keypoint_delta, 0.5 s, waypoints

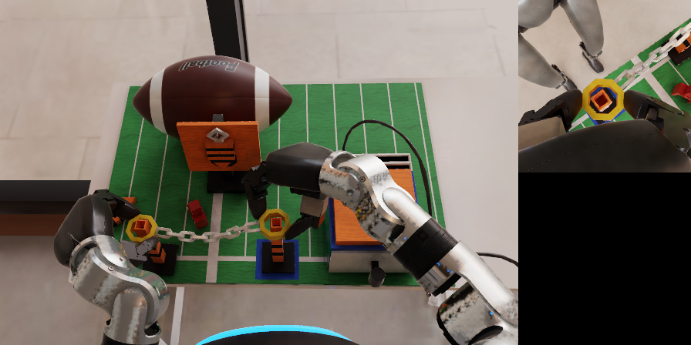R -13 630 304, -33 83 -44, -80 0 60, 39, tips -14 60 129, -15 108 127, -48 44 59. L -196 635 301, 49 81 32, -57 2 82, 39, tips 11 63 125, 12 111 132, 47 44 55. Camera 757, -5 85 52, 100 5 0

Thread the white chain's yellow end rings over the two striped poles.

R490556504491497511552501462t500500500i500500500 L500555500523499469479500533i500500500
